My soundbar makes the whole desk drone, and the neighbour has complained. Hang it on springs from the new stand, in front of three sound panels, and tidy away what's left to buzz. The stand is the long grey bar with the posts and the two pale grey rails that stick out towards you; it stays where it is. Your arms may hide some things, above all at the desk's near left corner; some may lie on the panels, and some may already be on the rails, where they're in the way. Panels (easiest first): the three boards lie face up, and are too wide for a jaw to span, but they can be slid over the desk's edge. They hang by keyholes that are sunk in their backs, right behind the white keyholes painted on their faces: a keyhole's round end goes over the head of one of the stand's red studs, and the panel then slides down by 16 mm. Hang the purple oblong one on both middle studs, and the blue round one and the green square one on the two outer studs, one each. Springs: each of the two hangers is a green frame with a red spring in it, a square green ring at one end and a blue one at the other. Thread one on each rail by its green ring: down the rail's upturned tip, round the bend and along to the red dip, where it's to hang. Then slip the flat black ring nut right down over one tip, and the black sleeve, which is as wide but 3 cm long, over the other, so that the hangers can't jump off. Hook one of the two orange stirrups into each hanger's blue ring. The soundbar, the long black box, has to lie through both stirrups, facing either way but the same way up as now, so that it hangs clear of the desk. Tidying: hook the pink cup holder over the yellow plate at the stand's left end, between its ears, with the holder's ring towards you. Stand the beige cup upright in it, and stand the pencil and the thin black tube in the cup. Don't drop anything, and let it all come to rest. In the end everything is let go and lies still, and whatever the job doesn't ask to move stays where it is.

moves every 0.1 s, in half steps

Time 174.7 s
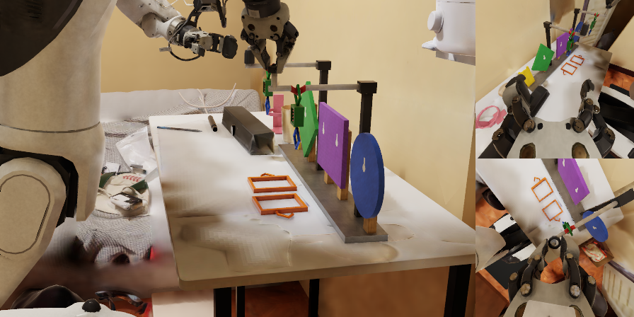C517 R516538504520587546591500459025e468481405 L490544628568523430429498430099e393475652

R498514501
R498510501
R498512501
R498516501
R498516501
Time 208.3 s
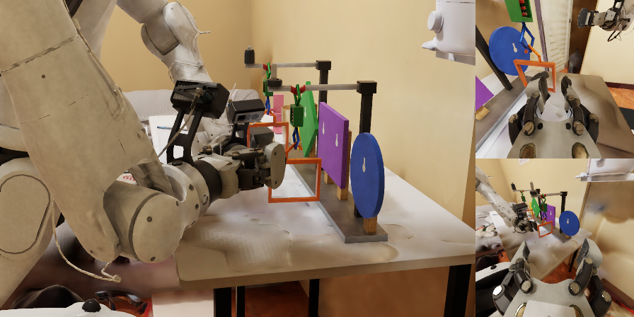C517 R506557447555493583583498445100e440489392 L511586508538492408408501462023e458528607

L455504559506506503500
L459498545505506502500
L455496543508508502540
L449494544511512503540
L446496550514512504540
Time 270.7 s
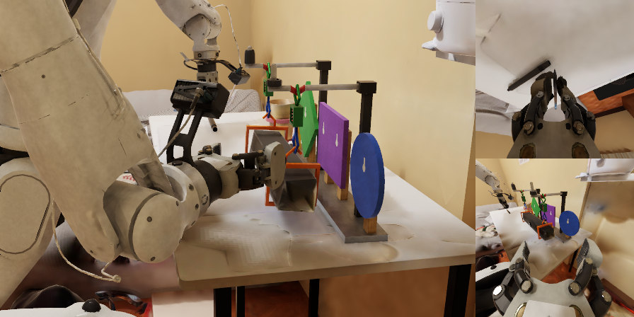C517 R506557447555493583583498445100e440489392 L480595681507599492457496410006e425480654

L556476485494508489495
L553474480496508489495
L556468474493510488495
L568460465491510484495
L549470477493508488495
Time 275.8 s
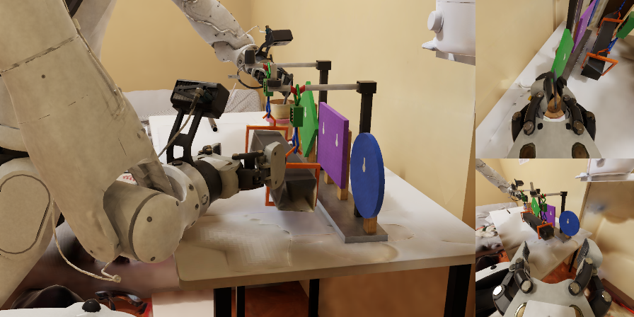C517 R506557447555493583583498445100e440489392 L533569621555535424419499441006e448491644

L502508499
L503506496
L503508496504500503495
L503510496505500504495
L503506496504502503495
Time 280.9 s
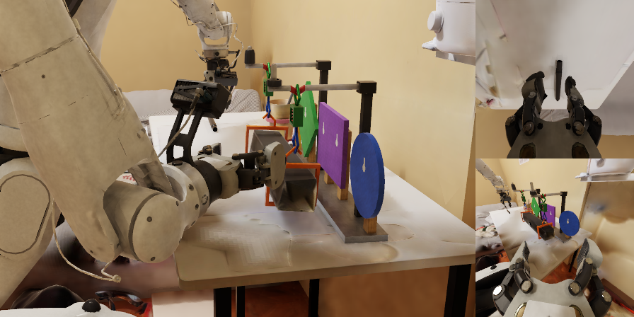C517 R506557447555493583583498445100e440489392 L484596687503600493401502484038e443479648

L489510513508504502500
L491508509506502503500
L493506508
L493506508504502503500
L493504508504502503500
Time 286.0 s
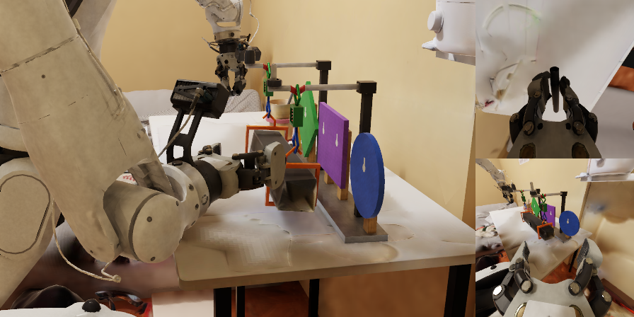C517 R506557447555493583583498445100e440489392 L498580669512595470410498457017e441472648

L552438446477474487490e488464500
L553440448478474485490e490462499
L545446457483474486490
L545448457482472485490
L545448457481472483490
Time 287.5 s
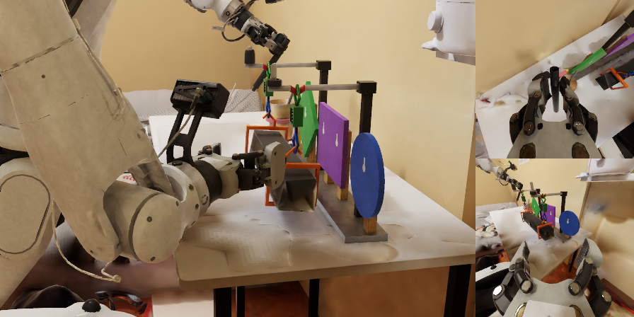C517 R506557447555493583583498445100e440489392 L532544639580554474468502405017e415465653

L526466460489472476490
L519470460491476475490
L515474460494476476490
L508480461497476474490
L505482459498476471490e444654494
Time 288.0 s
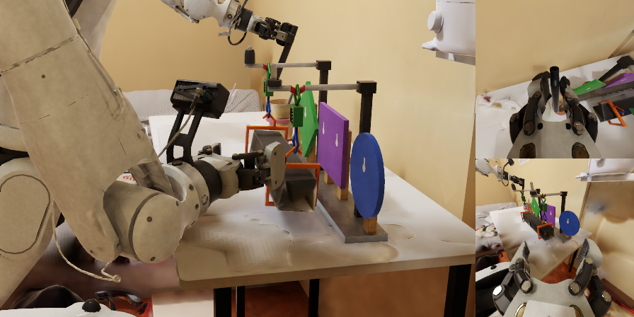C517 R506557447555493583583498445100e440489392 L537536631594533492491503400017e412474655

L489500460502480474490e438666486
L480506468504476470490e428684478
L476508472505478472490e424684473
L471514472507482476490e416686471
L469516473506484478490e409686468
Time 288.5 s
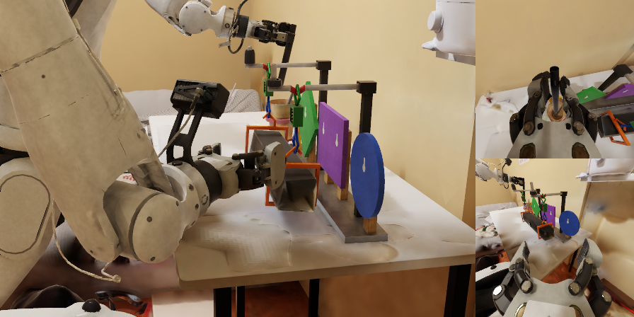C517 R506557447555493583583498445100e440489392 L536535626598519502501506400017e414479655

L468518479506486481490e401684465
L470518482506488485490e397680463
L471518489505490488490e394672460
L473516492503490489490e393664459
L474516498503490489490e394656458
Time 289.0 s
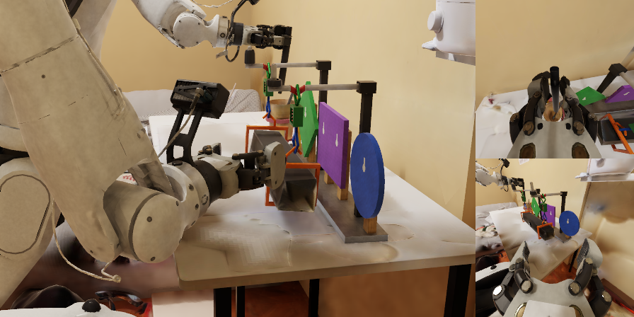C517 R506557447555493583583498445100e440489392 L533536621599510505504509401017e412489654

L473516506502490492490e396644457
L472516520503488494490e402624458
L470514541503484496490e413590466
L473514554503484501490e436548476
L484514529499492503490
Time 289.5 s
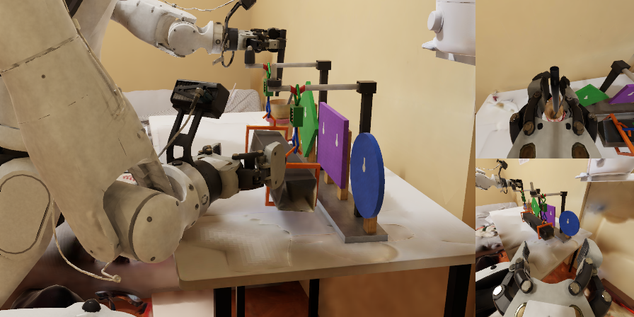C517 R506557447555493583583498445100e440489392 L530537622599506510509511401017e401505649

L497504504
hold
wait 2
L499524503
L499548503
L499566503502500504490
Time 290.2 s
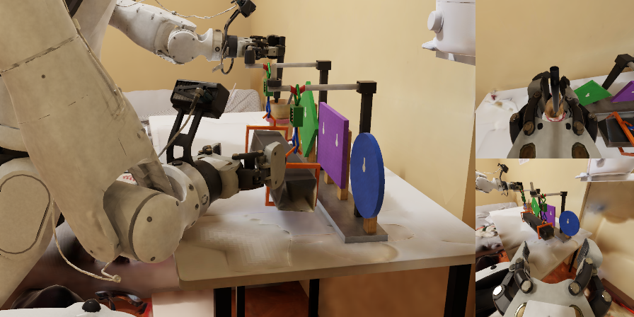C517 R506557447555493583583498445100e440489392 L530543623599506510509511401017e400509647

L501566502504500503490
L502566499505500504490
L504566495506500506490
L503538496
L503534496504500503490
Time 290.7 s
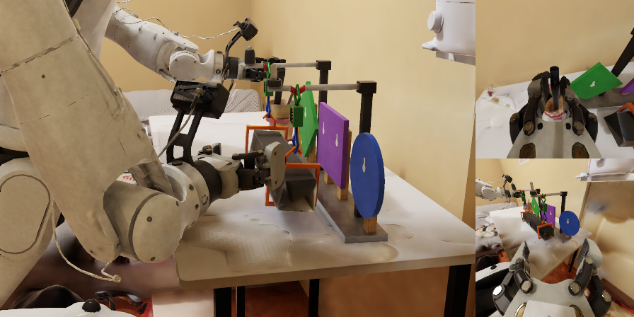C517 R506557447555493583583498445100e440489392 L530557622599509510509516402017e401516644

L504536495505500504490
L504542495503500505490
L504522498
L505516493506500503490
L508514489509500504490
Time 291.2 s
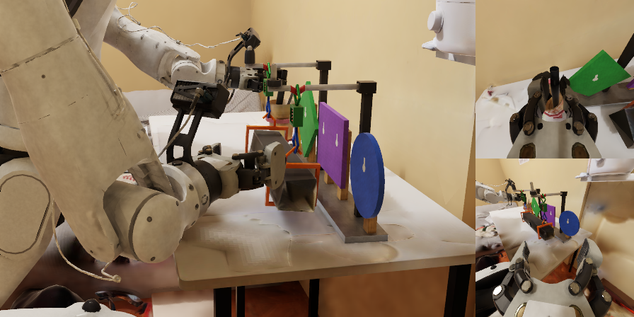C517 R506557447555493583583498445100e440489392 L531563621599511511508521402017e403519642

L508516489507500505490
L506512494505500504490e515498503
L504508495505500504490
L504506495505500504490
L504508495505500504490
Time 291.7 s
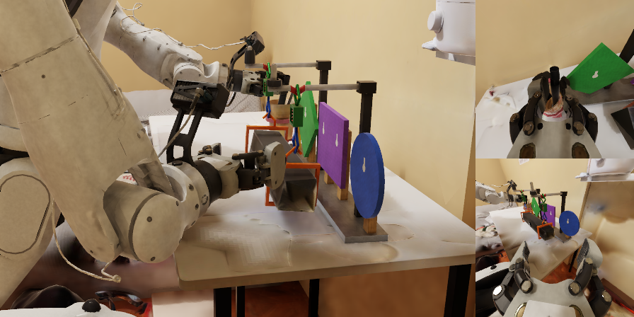C517 R506557447555493583583498445100e440489392 L532566619598515511507525403017e406520642

L505508493506500503490
L505508493506500503490
L503506494
L501506497502500504520
L499506498501500502520
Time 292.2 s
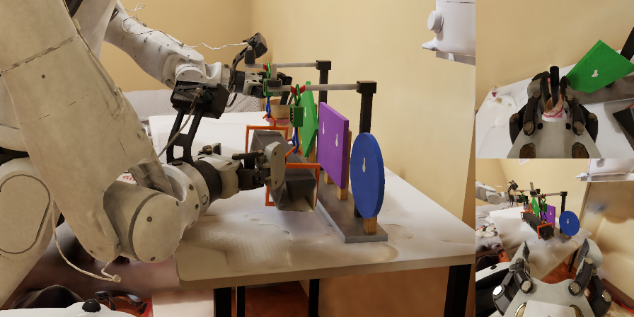C517 R506557447555493583583498445100e440489392 L533567618598516512507529404026e407520642

L499504498501500502517
hold
hold
hold
hold
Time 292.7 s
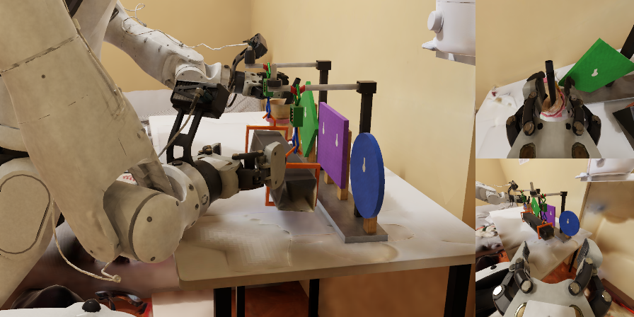C517 R506557447555493583583498445100e440489392 L533567618598517512507529405035e407520642

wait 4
L476484497
L453470494
L437468494
L431472495
L445482496
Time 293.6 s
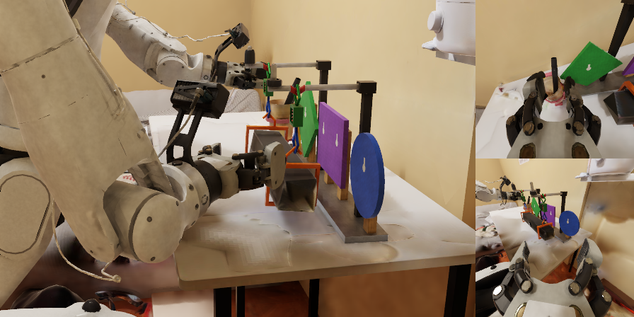C517 R506557447555493583583498445100e440489392 L521561617598516512507529405035e401510647

L444490499
L434492504
L432496505e469456510
L445500503e473466506
L455500504
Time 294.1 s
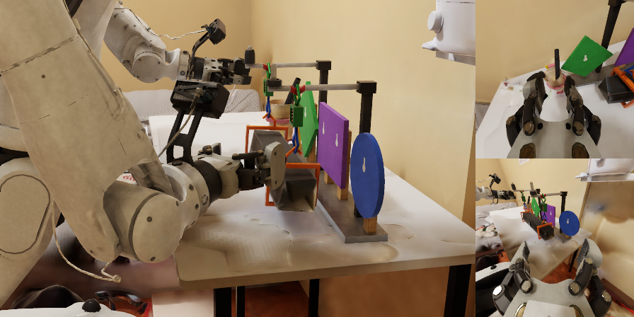C517 R506557447555493583583498445100e440489392 L507558618598516512507529405035e395500650

L463500504
L470498503
L474498503
L479500500e485492497
L484500500e481498494
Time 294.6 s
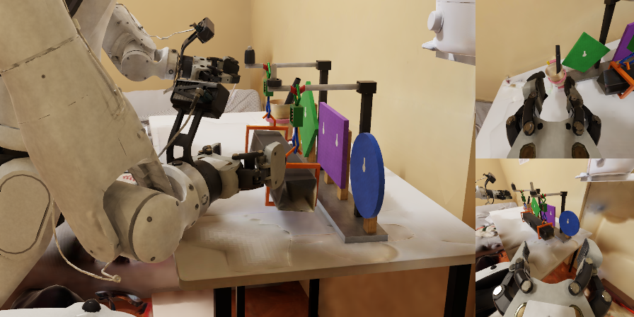C517 R506557447555493583583498445100e440489392 L501558618598517512506530405035e394495651

L486500503
L488500502
L489500501
L489500501
L489498501e480504493
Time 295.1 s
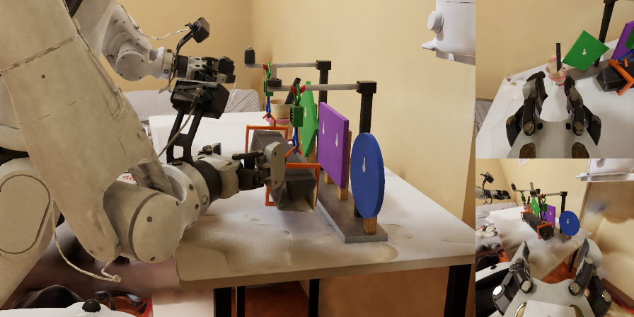C517 R506557447555493583583498445100e440489392 L498557619598517512506530405035e392494651

L494500501e476508490
L497502504
L499500503
hold
hold
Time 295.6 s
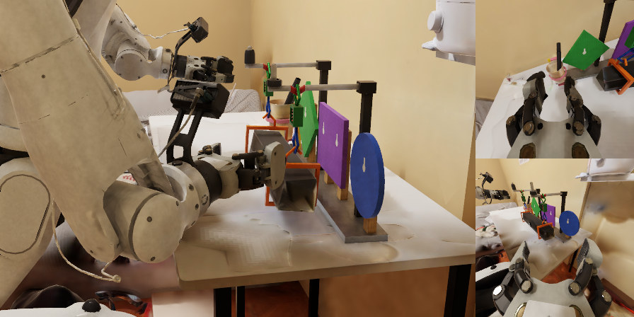C517 R506557447555493583583498445100e440489392 L497557619598517512507529405035e389494650

hold
hold
hold
hold
hold
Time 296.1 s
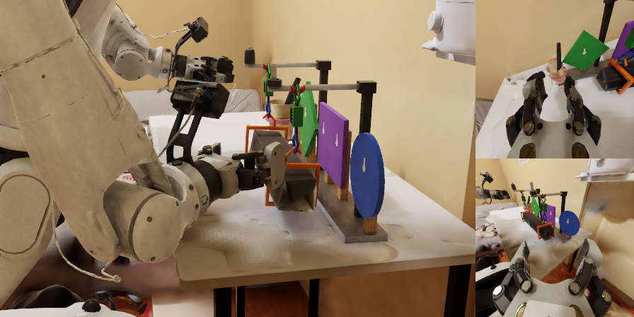C517 R506557447555493583583498445100e440489392 L497557619598517512506529405035e389494650

hold
hold
hold
hold
hold
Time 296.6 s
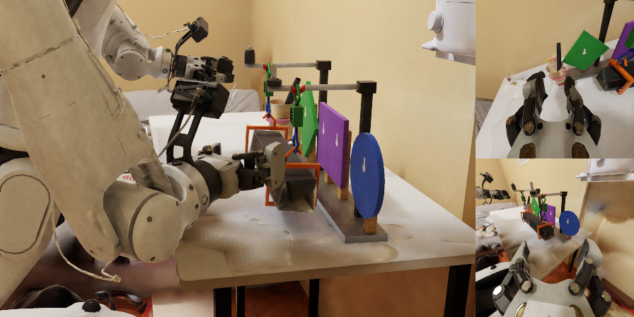C517 R506557447555493583583498445100e440489392 L497557619598517512507529405035e389494650

hold
hold
hold
hold
hold
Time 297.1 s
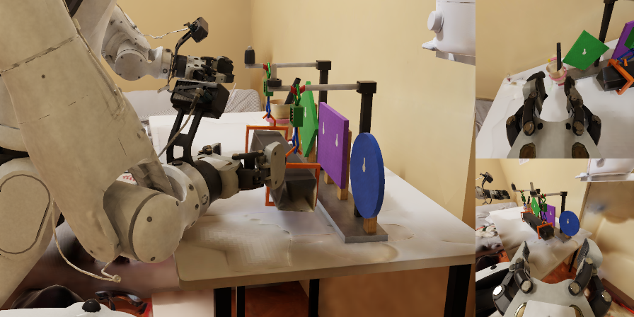C517 R506557447555493583583498445100e440489392 L497557619598517512507529405035e389494650

done
